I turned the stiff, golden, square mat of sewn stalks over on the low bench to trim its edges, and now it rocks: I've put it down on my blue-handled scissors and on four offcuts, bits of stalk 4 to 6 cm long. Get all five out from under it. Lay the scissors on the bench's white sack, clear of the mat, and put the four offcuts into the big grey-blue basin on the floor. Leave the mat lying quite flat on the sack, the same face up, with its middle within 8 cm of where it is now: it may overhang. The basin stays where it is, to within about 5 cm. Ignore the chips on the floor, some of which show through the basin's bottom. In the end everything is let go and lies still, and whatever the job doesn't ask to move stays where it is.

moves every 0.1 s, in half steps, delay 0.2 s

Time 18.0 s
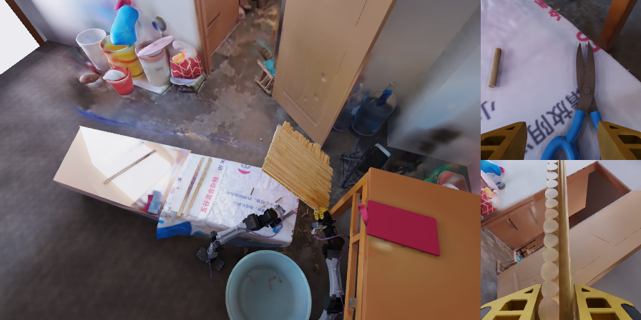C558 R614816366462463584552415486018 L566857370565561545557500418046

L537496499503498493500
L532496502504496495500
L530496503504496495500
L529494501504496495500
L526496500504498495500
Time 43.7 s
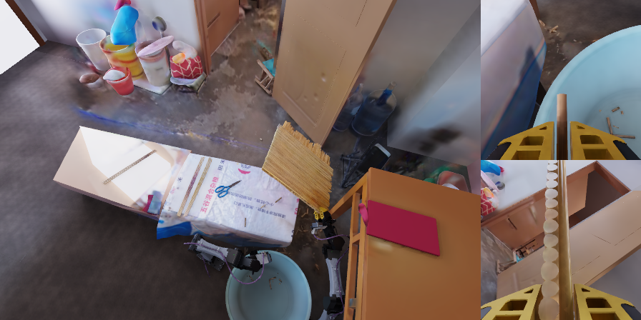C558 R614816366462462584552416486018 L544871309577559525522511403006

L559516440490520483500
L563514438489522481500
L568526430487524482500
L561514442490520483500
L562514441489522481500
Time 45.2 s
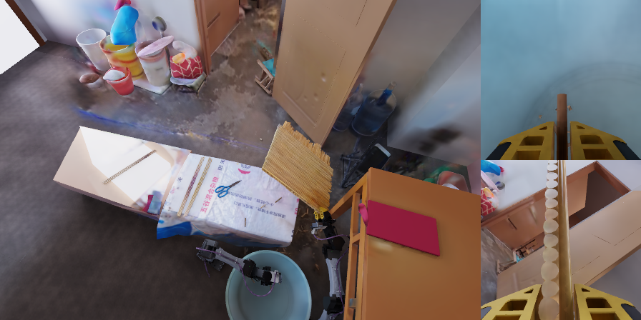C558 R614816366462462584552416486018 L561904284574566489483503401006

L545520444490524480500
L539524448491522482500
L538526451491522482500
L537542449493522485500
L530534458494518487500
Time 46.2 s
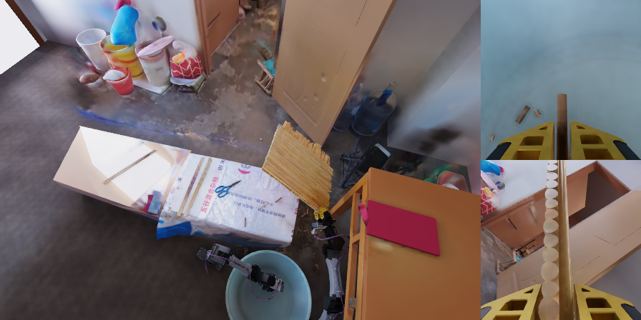C558 R614816366462462584552416486018 L564929274566571475465500406006

L521520480496506490500
L521516480496506490500
L522506479494506487500
L521504480494504487500
L522502482494504487500
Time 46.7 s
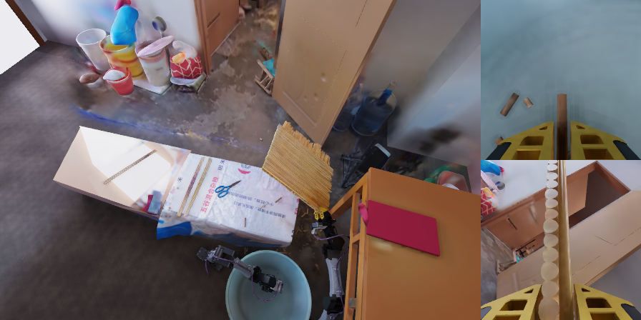C558 R614816366462462584552416486018 L563937274561576476464500407006

L522504482495504489500
L522508482495504489500
L522508482495504489500
L522504482495504489500
L523498481494504487500
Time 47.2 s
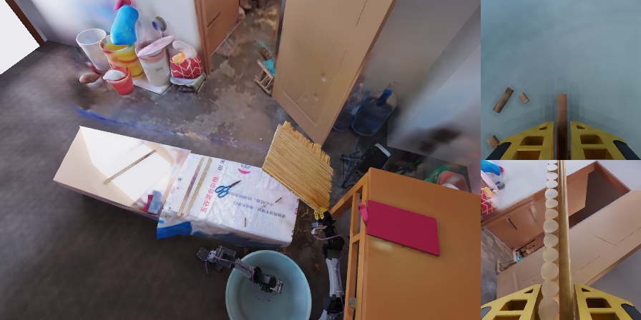C558 R614816366462462584552416486018 L562940275559577477464500407006

L523494481493504485500
L523490481493504485500
L523490481493504485500
L523490481495504484520
L523490481495504484520
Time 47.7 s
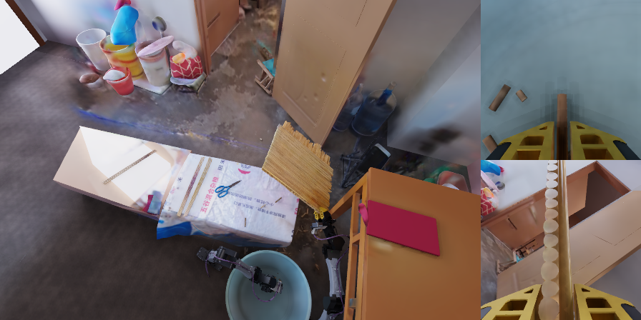C558 R614816366462462584552416486018 L562941275558578477464500407006

L523490484494504487513
L520488487494502487500
L518486491495502489500
L513486494496500490500
L508492498
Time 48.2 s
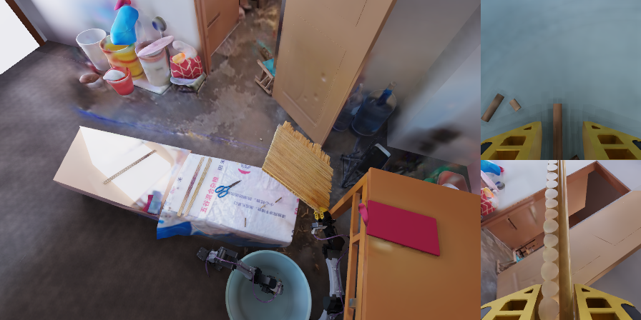C558 R614816366462462584552416486018 L564941273561575474462500408025

L503496501
L500500500
hold
hold
L496464512502492503500
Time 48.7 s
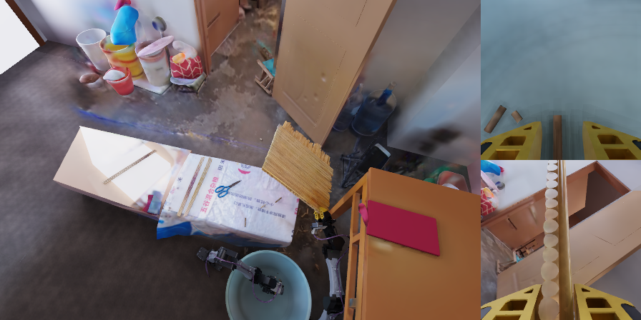C558 R614816366462462584552416486018 L565940272563573473462500408025

L493428523506484506500
L485400544509468506521
L485364561510454501521
L480356575511444495511
L470372589515438498500
L457394599516436500500
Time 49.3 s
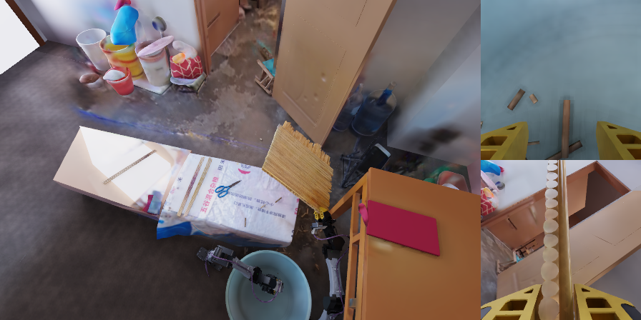C558 R614816366462462584552416486018 L563928277563576484474502403045

L449400604518434498500
L444392607517434494500
L444378607516434488500
L440368609516434483500
L453394585514448484500
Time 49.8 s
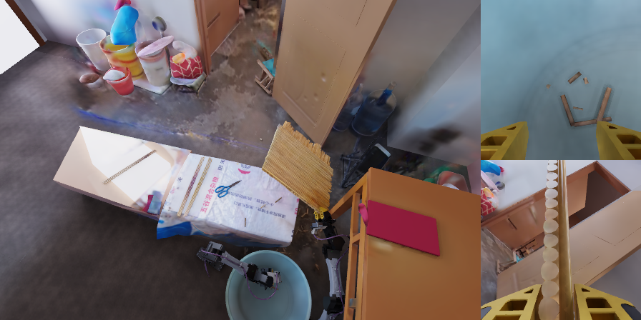C558 R614816366462462584552416486018 L555914291563577512507510401045

L446396587514448484500
L435394594516446483500
L422376606516442481500
L437388588514454480500
L430384592515452479500
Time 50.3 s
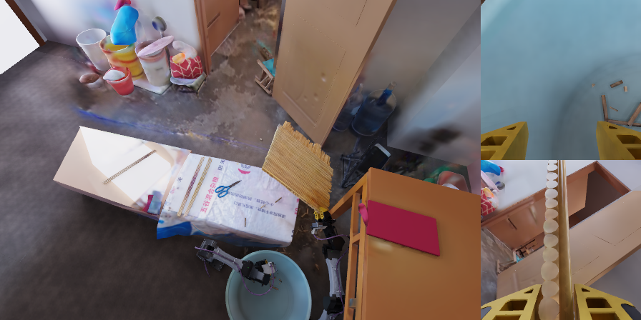C558 R614816366462462584552416486018 L547900304561571534534515407045

L421386600518448480500
L433404586517456485500
L425392595516454481500
L416382603517450478500
L426400590515458482500
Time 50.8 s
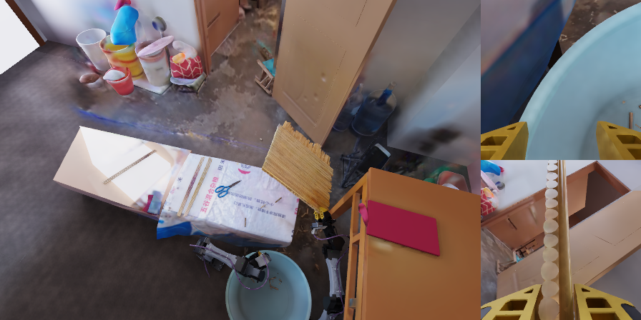C558 R614816366462462584552416486018 L539886314558564549554514417045

L421394600515452479500
L415394611515448479500
L426412594516456483500
L425416593516458483500
L424422591514458484500
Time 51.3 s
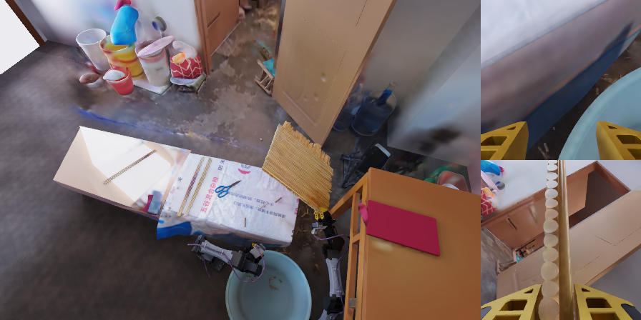C558 R614816366462462584552416486018 L531872327550558564574510433045

L425422593513458483500
L422424595515454482500
L422430590516456483500
L421434586514458484500
L434442564514468489500
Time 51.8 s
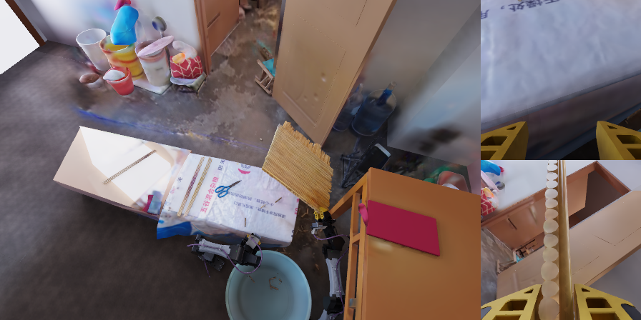C558 R614816366462462584552416486018 L525865340539554575587505451045

L437448558514472492500
L439452554514474492500
L440456555515474493500
L443456549515478493500
L444456543513480494500
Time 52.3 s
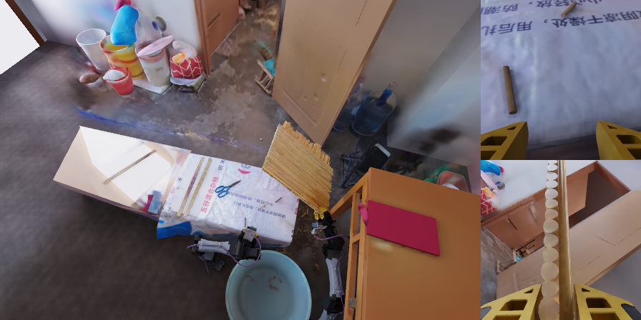C558 R614816366462462584552416486018 L520863348530552580593502464045

L445456541513482494500
L444454539513482494500
L445454536513482494500
L445454536513482494500
L447454532513484494500
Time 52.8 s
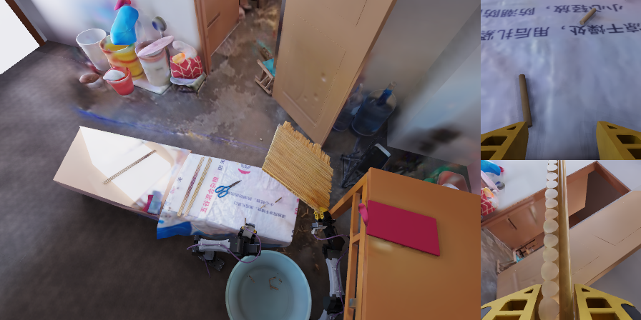C558 R614816366462462584552416486018 L518862352525552582595501470045

L450456526513486494500
L453456522514488496500
L454456521514490496500
L454456521514490496500
L454458521514490496500
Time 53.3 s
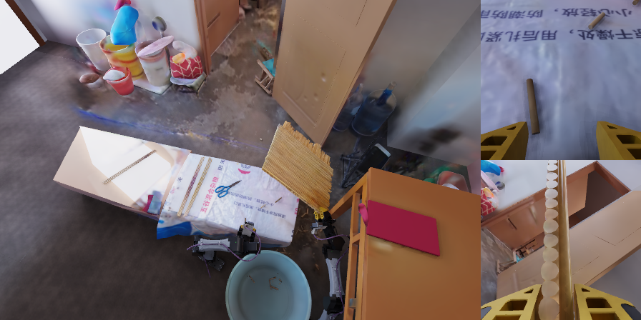C558 R614816366462462584552416486018 L518862353523552582596501472045

L459462518512492497500
L471474513509494499500
L484490508507496503500
L495500503
L500506500
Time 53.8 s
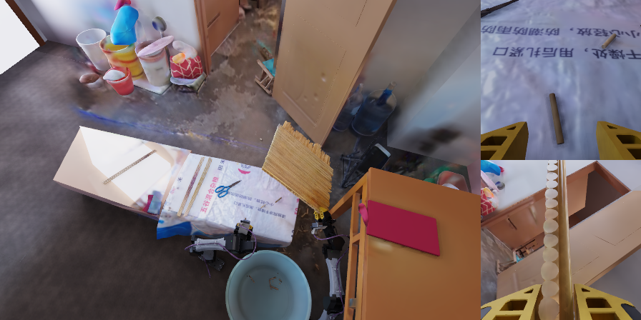C558 R614816366462462584552416486018 L512856356521546586597499476045

L504506500
L506506499
L506506499
L506506499
L506506499
L506506499
L506506499
L506506499
L506518510487500506500
L507530524475498508500
L508540528467500508500
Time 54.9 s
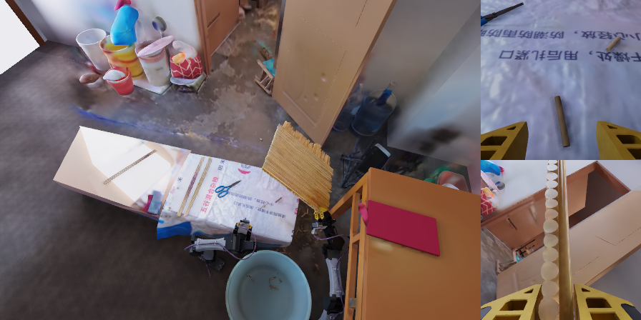C558 R614816366462462584552416486018 L511856357520546587597501478045

L516540518467506504500
L522530505474510500500
L522528498479512496500
L521528496483510496500
L518530496485510498500
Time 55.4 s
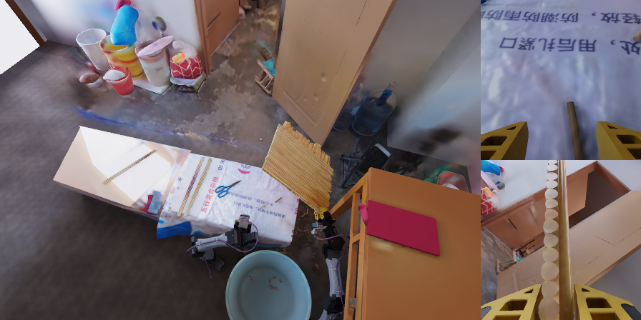C558 R614816366462462584552416486018 L510862363513558580598503482045

L516522495488508496500
L513518494490508495500
L511518495492506495500
L510520496494506494500
L507512496493506493500
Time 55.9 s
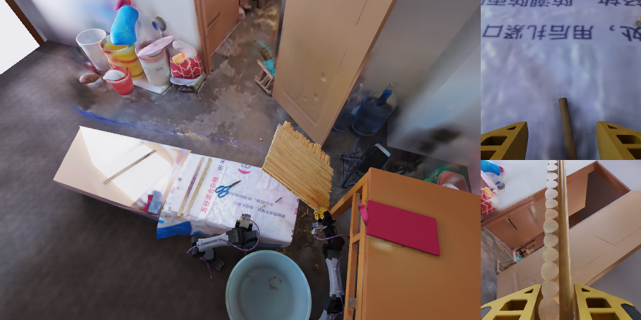C558 R614816366462462584552416486018 L512867363513562577598504480045

L506508494494506494500
L505508492493506497495
L504508491493506497495
L502508492493506497490
L502508492492506498490
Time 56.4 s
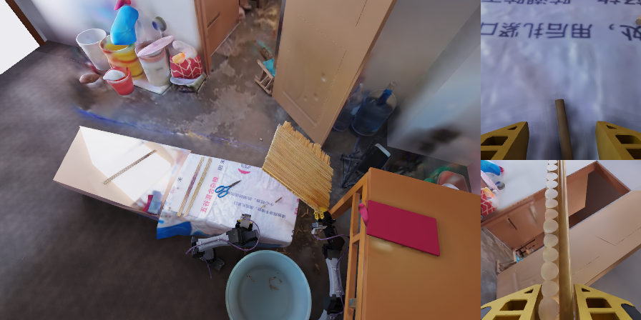C558 R614816366462462584552416486018 L513867364514562578598502480041

L499506491493506500490
L498506492494506501490
L496506493496504500490
L495504496497502502490
L498504497497500502490
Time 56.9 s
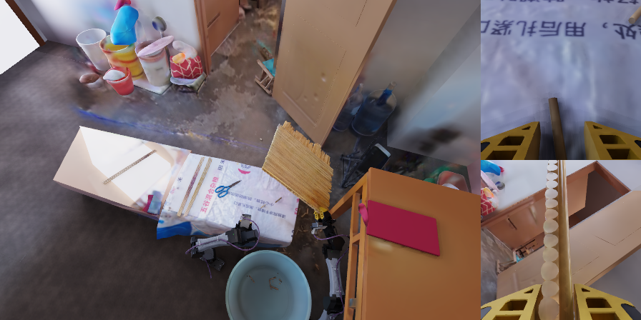C558 R614816366462462584552416486018 L513868363518563576597500478023

L501504497498500501490
L502504499498500501492
L502504499498500501493
L502504499498500501495
L502504499498500501495
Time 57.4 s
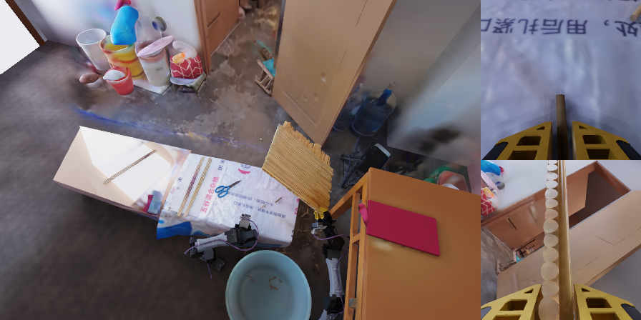C558 R614816366462462584552416486018 L513868363518563576597500477006

L502504499498500501495
L502504499498500501495
L502504499498500501505
L502504499
L502504499
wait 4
L485482498502500492500
L468462494504500483500
L450436488507504470500
L435410481512506458500
L457398472520516452500
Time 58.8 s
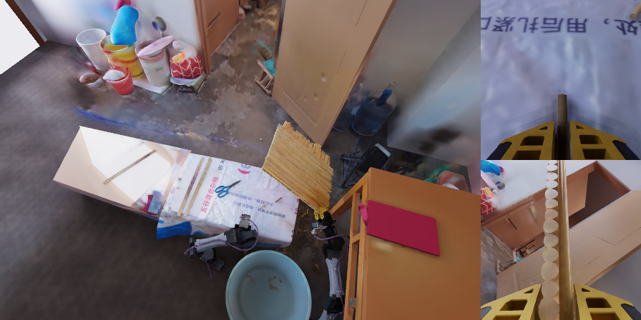C558 R614816366462462584552416486018 L511867362520565574597498476006

L487400468525526457500
L532420460530534468500
L558430457531536474500
L550438474528524476500
L547438473527522474500
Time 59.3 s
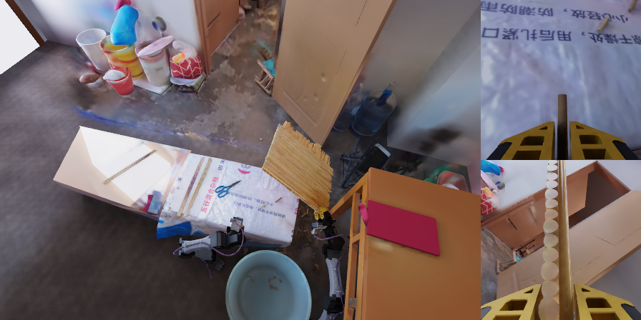C558 R614816366462462584552416486018 L509857352545556570588483456006

L548438468527522474500
L543440467525520475500
L544440461524522474500
L545446458522522475500
L542450458520520476500
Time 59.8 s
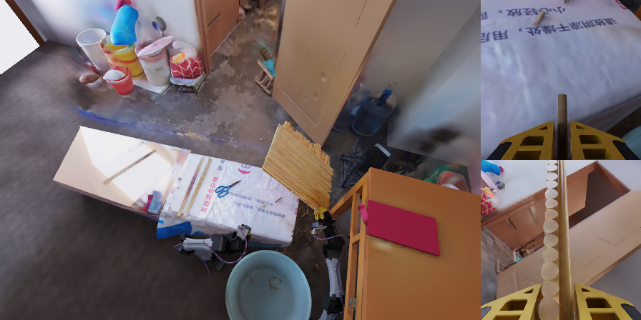C558 R614816366462462584552416486018 L519856342561550562576485437006

L542452453518520475500
L546456448515522474500
L545462451514520477500
L546468446512524478500
L547472439510526478500
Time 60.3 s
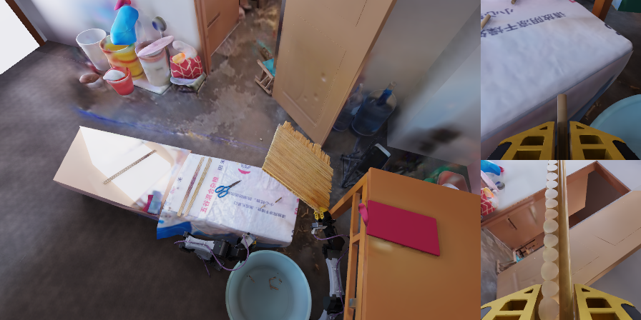C558 R614816366462462584552416486018 L527857329573546550561490421006

L544472438508528479500
L544478433505530481500
L545484432502532480500
L540486435500530481500
L540494435500530484500
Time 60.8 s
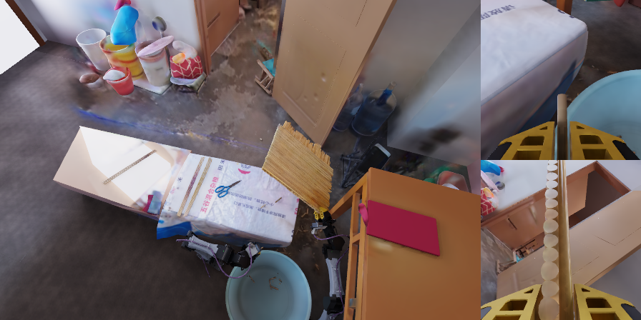C558 R614816366462462584552416486018 L534862317581546537544495410006

L542498434498532485500
L541502437498532485500
L543510441496532486500
L543512441495532484500
L546514441495532484500
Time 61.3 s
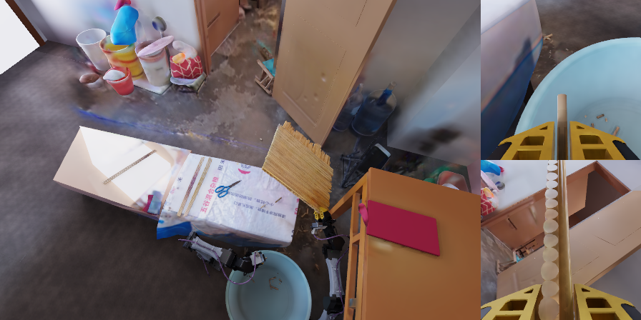C558 R614816366462462584552416486018 L539874306583552520525498403006

L548514445495534484500
L552514447493534485500
L553514449492534484500
L546490465494522478500
L548490464494522478500
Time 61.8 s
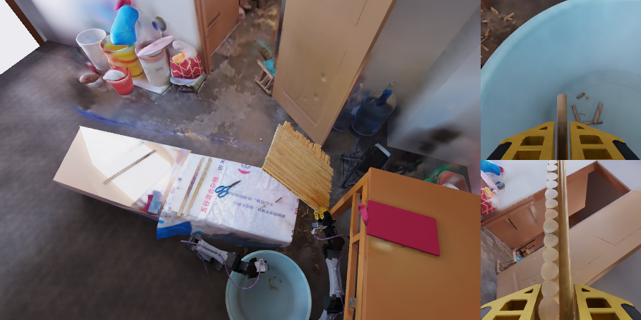C558 R614816366462462584552416486018 L544890296580560501504498400006

L555490459495524477500
L562506455496528479500
L552494466496520479500
L552490459497522476500
L559482450498524473500
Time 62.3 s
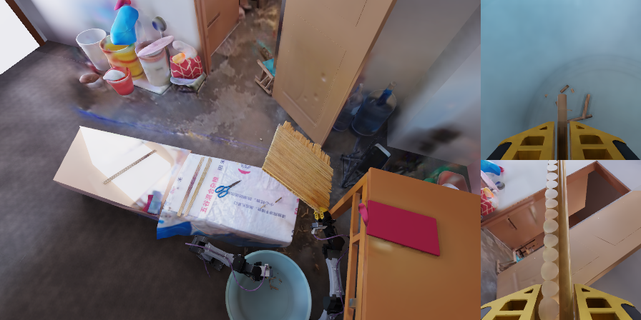C558 R614816366462462584552416486018 L548902290575565489489497401006

L565494441499526475500
L553486453497520476500
L554480446498520473500
L557476439497522472500
L562490429498524473500
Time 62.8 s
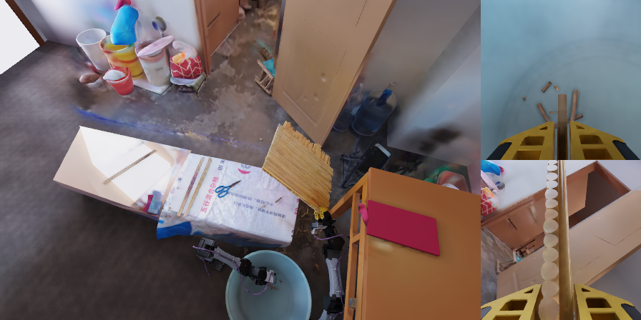C558 R614816366462462584552416486018 L553912283571568480477496403006

L554476439498520473500
L556468438496520470500
L561464435495518468500
L564480425495520473500
L556474438495516473500
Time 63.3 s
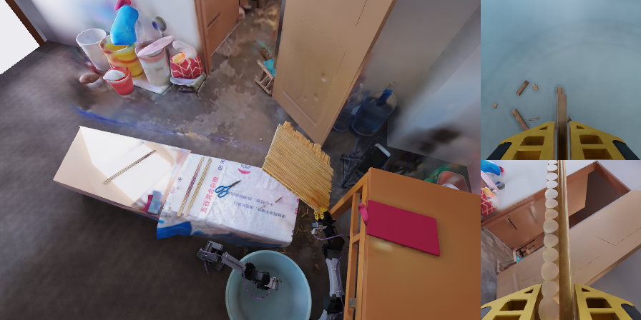C558 R614816366462462584552416486018 L556923275565571474465497406006

L549480446497514476500
L547482450497512476500
L549490449496510479500
L543494455497508480500
L543486462497506480500
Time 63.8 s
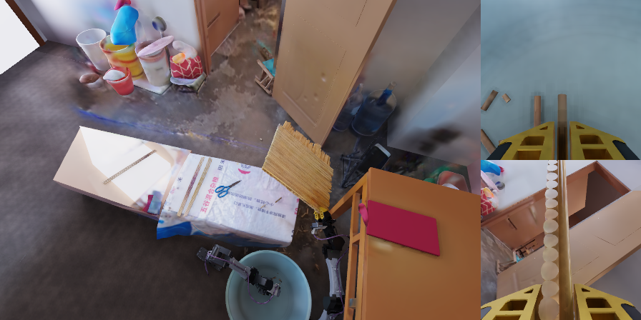C558 R614816366462462584552416486018 L558934268559575470458497409006

L543474467496506479500
L546468467495504477500
L545458470494504475500
L543460471494504475500
L544458473494504475500
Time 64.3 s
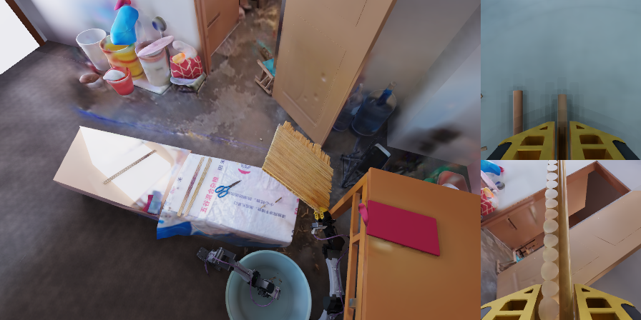C558 R614816366462462584552416486018 L557942267554579471457497410006

L544462473494504475500
L543464474495504477500
L543466474495504477500
L541468475495504477500
L539468476495504477500
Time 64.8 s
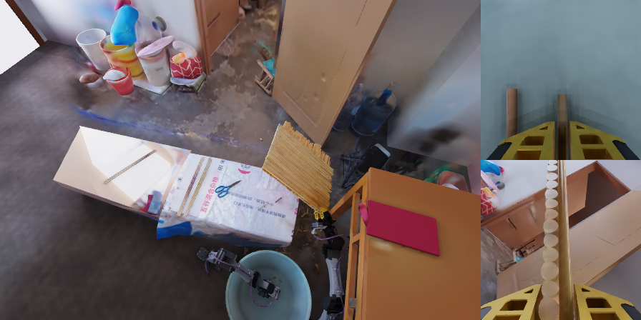C558 R614816366462462584552416486018 L557943266554579471456497410006

L538466477496502479500
L534466479497502480500
L534466479497502480500
L534468479497502480520
L531468481497502480520
